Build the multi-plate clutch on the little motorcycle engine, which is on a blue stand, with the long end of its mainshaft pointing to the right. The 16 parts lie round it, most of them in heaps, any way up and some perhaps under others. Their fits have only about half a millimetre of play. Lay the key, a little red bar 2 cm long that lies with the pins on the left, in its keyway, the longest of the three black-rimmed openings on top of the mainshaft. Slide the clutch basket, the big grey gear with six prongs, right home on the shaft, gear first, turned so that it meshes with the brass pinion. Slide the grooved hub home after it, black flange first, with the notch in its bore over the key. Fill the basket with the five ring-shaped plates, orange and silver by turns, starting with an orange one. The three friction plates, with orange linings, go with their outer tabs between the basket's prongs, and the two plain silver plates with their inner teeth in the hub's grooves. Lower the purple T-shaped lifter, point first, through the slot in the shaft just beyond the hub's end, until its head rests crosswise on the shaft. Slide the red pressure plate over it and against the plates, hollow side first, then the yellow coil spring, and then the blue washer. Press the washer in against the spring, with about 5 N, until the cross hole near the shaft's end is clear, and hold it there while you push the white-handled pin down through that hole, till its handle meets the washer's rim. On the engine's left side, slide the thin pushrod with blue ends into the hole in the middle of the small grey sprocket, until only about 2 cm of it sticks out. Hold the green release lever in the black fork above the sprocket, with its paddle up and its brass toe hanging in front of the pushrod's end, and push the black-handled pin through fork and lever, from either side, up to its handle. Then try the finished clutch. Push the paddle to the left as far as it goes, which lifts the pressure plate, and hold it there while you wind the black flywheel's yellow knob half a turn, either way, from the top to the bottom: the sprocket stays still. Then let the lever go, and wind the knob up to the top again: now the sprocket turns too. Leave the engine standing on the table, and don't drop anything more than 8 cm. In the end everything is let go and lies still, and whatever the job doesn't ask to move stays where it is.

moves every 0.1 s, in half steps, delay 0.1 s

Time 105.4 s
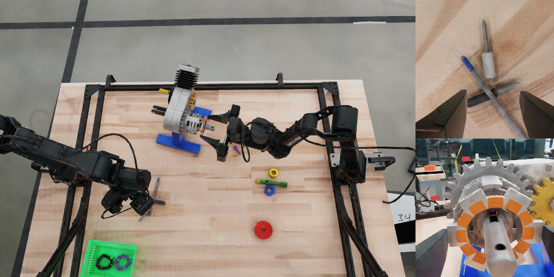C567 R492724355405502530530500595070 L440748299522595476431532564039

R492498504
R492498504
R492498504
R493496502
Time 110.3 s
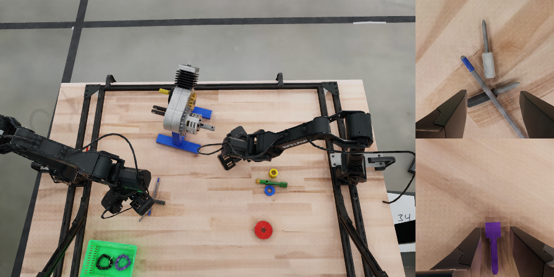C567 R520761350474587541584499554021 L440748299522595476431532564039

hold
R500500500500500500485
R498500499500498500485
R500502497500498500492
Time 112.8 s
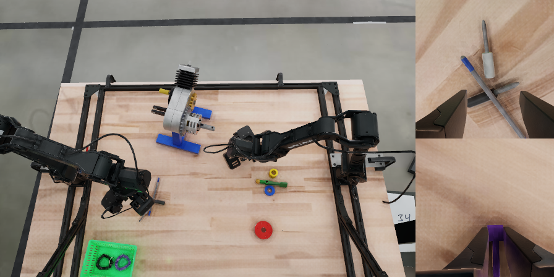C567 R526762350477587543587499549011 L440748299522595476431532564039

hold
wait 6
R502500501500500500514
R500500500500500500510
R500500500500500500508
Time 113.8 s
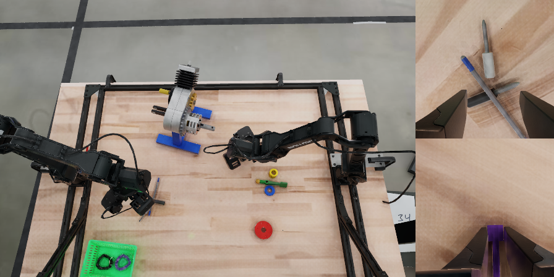C567 R526762350477587543587499549016 L440748299522595476431532564039

hold
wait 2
R507474498498500499500
R514448496497500497500
R540426490491500489500
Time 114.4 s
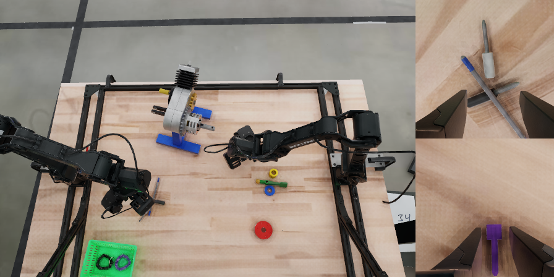C567 R527759350477588542587499549021 L440748299522595476431532564039

R567418480483498483500
R582410475471496475507
R589408473463496469507
R556436487447498463511
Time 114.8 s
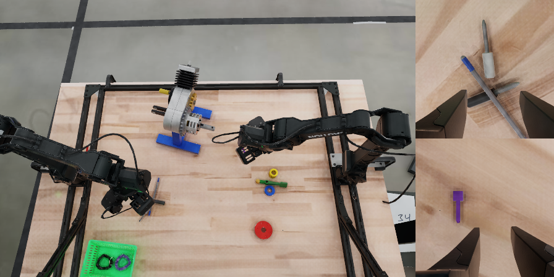C567 R540742346490595528586494551025 L440748299522595476431532564039

R520472498434498460507
R463526516438502468508
R427566524446504477505
R415584532460508485505
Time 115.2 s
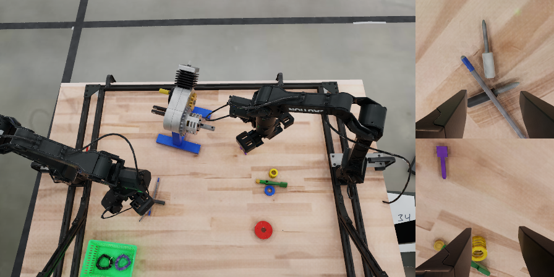C567 R540740347513598488585495552036 L440748299522595476431532564039

R415578532468508491500
R438558521480504493500
R459540515487502497500
R481516507493500499500
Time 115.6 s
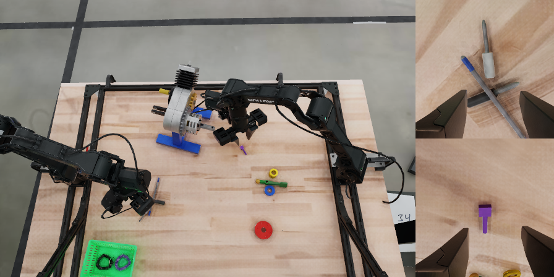C567 R526754353519593468587499549039 L440748299522595476431532564039

R493506502
hold
hold
hold
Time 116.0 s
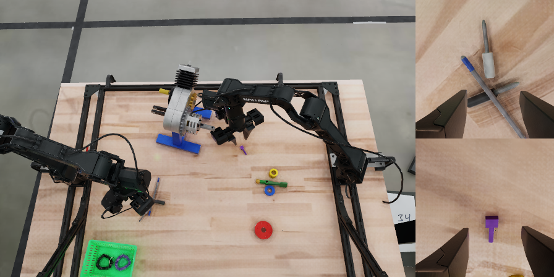C567 R524756353519592466587500549039 L440748299522595476431532564039

hold
R501504496502502501484
R505510491502504501484
R509522487500502500487
R507532485
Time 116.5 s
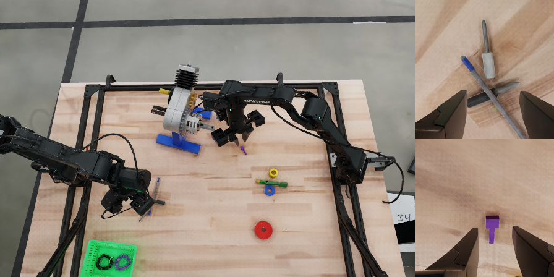C567 R525757352518592467588500548024 L440748299522595476431532564039

R506526490
R505518494
R503508497
hold
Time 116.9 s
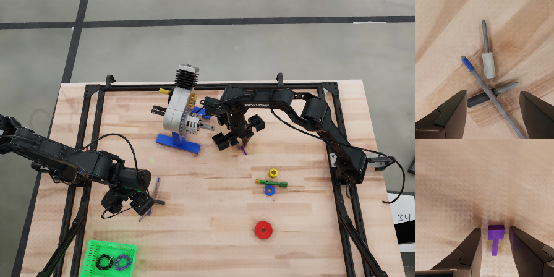C567 R526762350518593467588500548021 L440748299522595476431532564039

R501500498500502500485
R501500498500502500485
R500500500500500500493
R500502497500500500495
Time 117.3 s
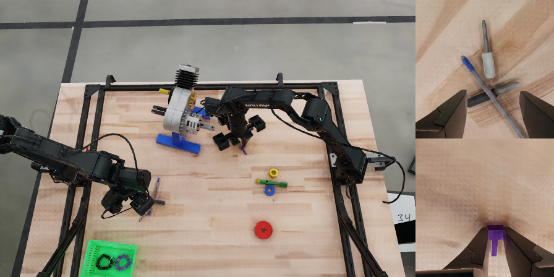C567 R526762350518593467588500548011 L440748299522595476431532564039

R500500500500500500495
hold
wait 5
R503476505
R506452508503498503490
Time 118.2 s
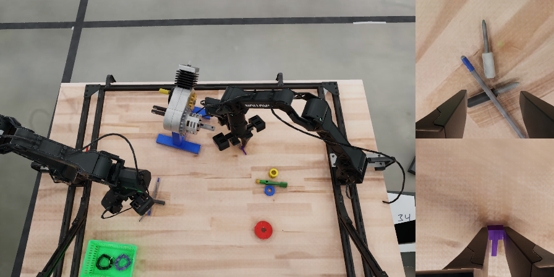C567 R526761350518592466588500548011 L440748299522595476431532564039

R529454540513488522490
R548470570522478539490
R544480587534468555490
R527474589544462566490
